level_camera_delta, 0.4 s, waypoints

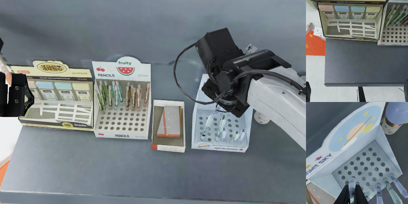R 181 521 370, 25 84 48, 75 14 -65, 8. L -272 382 265, 1 87 49, 100 -1 -1, 98. Camera 706, 0 83 56, 100 0 0

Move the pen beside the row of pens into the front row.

R500409491503507500492 L500500500500500500500
